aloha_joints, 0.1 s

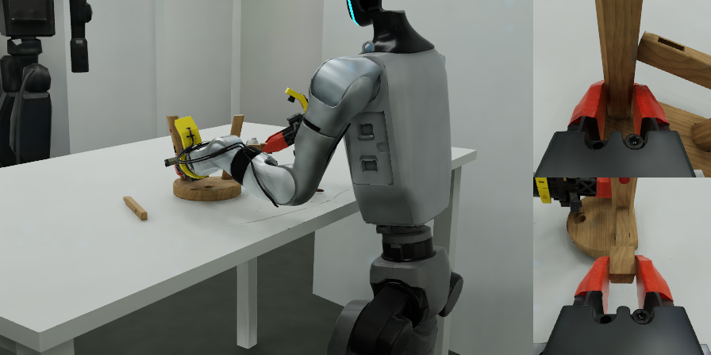R joints -25 -55 32 -35 70 32 -16, 282 -44 86, 65 61 -45, 66 -75 -6, 18. L joints -31 8 6 2 -4 41 -30, 401 73 48, 80 -51 -32, -47 -86 18, 19. Camera -548 1095 352, 57 -79 -23, -81 -59 1
[-0.538, 0.146, 0.105, 0.043, -0.062, 0.720, -0.521, 0.22, -0.442, -0.963, 0.560, -0.617, 1.215, 0.562, -0.286, 0.21]

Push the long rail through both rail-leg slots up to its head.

[-0.538, 0.146, 0.106, 0.045, -0.062, 0.719, -0.523, 0.00, -0.443, -0.962, 0.561, -0.617, 1.215, 0.563, -0.286, 0.00]
